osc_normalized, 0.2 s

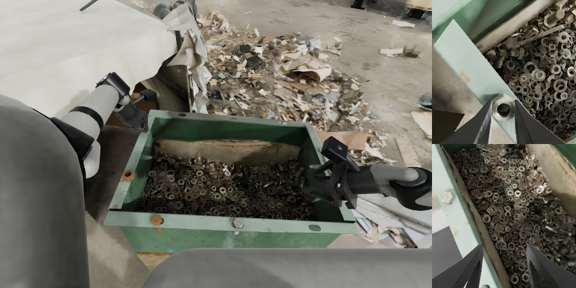R 352 -166 340, 35 65 -67, 88 -48 0, 42. L 639 325 263, 23 -21 -95, -64 -77 2, 21. Base. Camera 63 58 779, 69 1 -72, 0 -100 -1

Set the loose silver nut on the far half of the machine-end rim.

[0.000, 0.000, 0.000, 0.000, 0.000, 0.000, 0.03, 0.004, -0.004, -0.006, 0.003, -0.001, -0.004, 1.00, 0.000, 0.000, 0.000]
